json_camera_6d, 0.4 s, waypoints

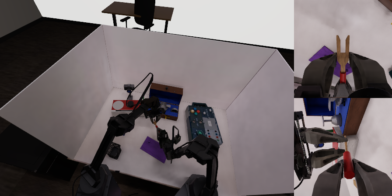R 79 229 922, -29 -51 81, 5 84 54, 13. L 58 183 978, 4 79 62, 96 -20 20, 24. Camera 987, 3 -63 -78
{"right": {"position": [0.079, 0.229, 0.922], "rotation": [0.955, -0.201, 0.216, 0.054, 0.838, 0.543], "gripper": 0.013}, "left": {"position": [0.058, 0.183, 0.978], "rotation": [-0.287, -0.584, 0.759, 0.957, -0.204, 0.205], "gripper": 0.024}}

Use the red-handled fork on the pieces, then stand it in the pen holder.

{"right": {"position": [0.079, 0.229, 0.921], "rotation": [0.955, -0.200, 0.218, 0.053, 0.840, 0.541], "gripper": 0.000}, "left": {"position": [0.057, 0.183, 0.978], "rotation": [-0.294, -0.582, 0.758, 0.955, -0.209, 0.210], "gripper": 0.045}}
